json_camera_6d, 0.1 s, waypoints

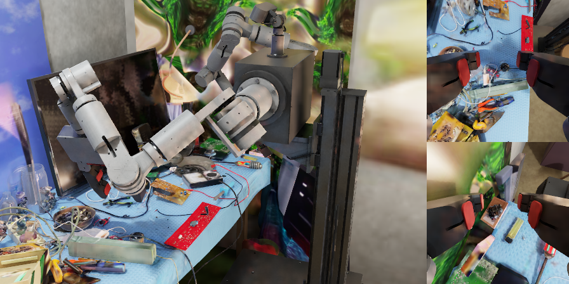R 244 24 2339, 54 77 34, -1 41 -91, 106. L -288 162 1590, 23 66 71, 92 9 -38, 106. Camera 866, 0 -94 -34
{"right": {"position": [0.244, 0.024, 2.339], "rotation": [0.842, -0.488, -0.229, -0.010, 0.411, -0.912], "gripper": 0.106}, "left": {"position": [-0.288, 0.162, 1.590], "rotation": [0.317, -0.745, 0.587, 0.920, 0.091, -0.381], "gripper": 0.106}}

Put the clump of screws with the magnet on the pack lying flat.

{"right": {"position": [0.240, 0.016, 2.332], "rotation": [0.843, -0.486, -0.231, -0.006, 0.420, -0.908], "gripper": 0.106}, "left": {"position": [-0.287, 0.159, 1.592], "rotation": [0.321, -0.749, 0.580, 0.918, 0.094, -0.386], "gripper": 0.106}}
